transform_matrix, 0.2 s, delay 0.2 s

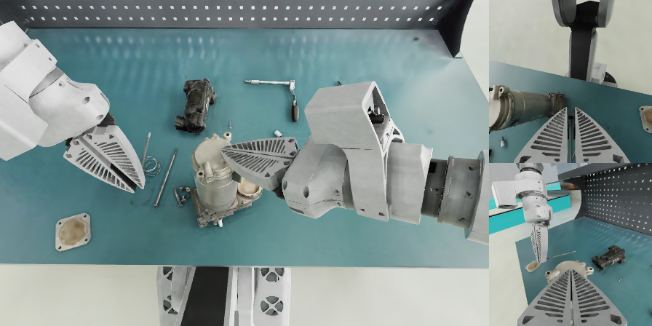R 427 -63 229, 39 78 -49, 84 -52 -16, 0. L 403 98 175, -29 -36 -89, -31 91 -27, 10. Camera 255 -89 546, 44 1 -90, 2 -100 0
right matrix: 0.381 0.839 0.388 0.427 0.350 -0.520 0.780 -0.063 0.856 -0.161 -0.491 0.229; gripper: 0.000
left matrix: -0.906 -0.305 -0.292 0.403 -0.193 0.914 -0.356 0.098 0.376 -0.266 -0.888 0.175; gripper: 0.010

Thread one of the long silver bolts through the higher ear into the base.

left matrix: -0.769 -0.540 -0.341 0.406 -0.309 0.782 -0.541 0.085 0.559 -0.311 -0.769 0.229; gripper: 0.000
